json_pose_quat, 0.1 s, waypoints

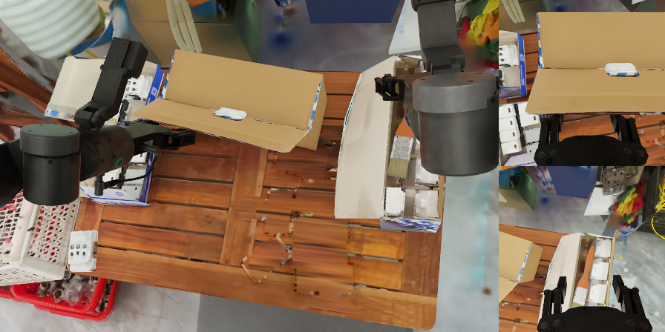R 427 -228 225, 57 5 -82, 8 -100 0, 61. L 397 134 154, 48 -13 -87, -26 -97 1, 61. Camera 126 -187 839, 28 26 -92, 6 -97 -25
{"right": {"position": [0.427, -0.228, 0.225], "rotation": [0.013, -0.953, -0.040, -0.302], "gripper": 0.061}, "left": {"position": [0.397, 0.134, 0.154], "rotation": [0.036, 0.958, -0.126, 0.254], "gripper": 0.061}}

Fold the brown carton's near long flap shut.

{"right": {"position": [0.427, -0.227, 0.225], "rotation": [0.013, -0.954, -0.035, -0.297], "gripper": 0.060}, "left": {"position": [0.433, 0.126, 0.174], "rotation": [0.025, 0.967, -0.126, 0.219], "gripper": 0.060}}
